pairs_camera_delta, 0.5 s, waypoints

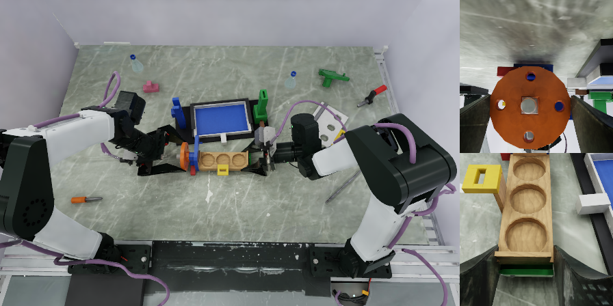R 44 23 747, -97 9 23, 1 -92 39, 52. L -139 12 721, 51 36 78, 3 -91 41, 82. Camera 720, 0 -39 -92

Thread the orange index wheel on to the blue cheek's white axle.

R: position x=+0 y=-1 z=+0 rotation rx=-0.2 ry=+0.5 rz=+0.1 grip=+37 | L: position x=+1 y=-1 z=+0 rotation rx=+0.0 ry=+0.6 rz=-0.4 grip=+8
